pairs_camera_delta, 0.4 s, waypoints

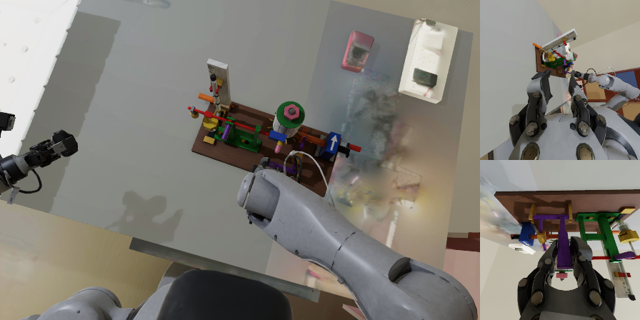R 84 26 878, 13 -18 97, -95 -31 7, 22. L -395 -43 754, 80 -48 35, 44 7 -90, 32. Camera 1031, 0 -21 -98

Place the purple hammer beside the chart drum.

R: position x=+8 y=-22 z=-2 rotation rx=-8.6 ry=-3.4 rz=+1.5 grip=-22 | L: position x=+0 y=+0 z=+0
